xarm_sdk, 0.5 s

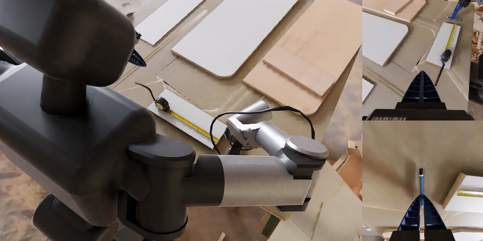R 392 -267 21, 19 1 -98, -8 100 0, 7. L 443 222 142, 26 -66 -71, -93 -37 0, 0. Camera -102 -323 959, 42 28 -86, 54 -84 -1
right.set_servo_cartesian([392.4, -266.8, 21.4, -179.8, 11.0, -175.3])
right.set_gripper_position(57)
left.set_servo_cartesian([443.2, 221.5, 142.3, 179.8, -45.1, -68.3])
left.set_gripper_position(0)

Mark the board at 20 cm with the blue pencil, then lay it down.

right.set_servo_cartesian([394.4, -266.1, 18.2, -179.9, 11.2, -175.5])
right.set_gripper_position(0)
left.set_servo_cartesian([443.3, 221.5, 142.3, 179.8, -45.1, -68.3])
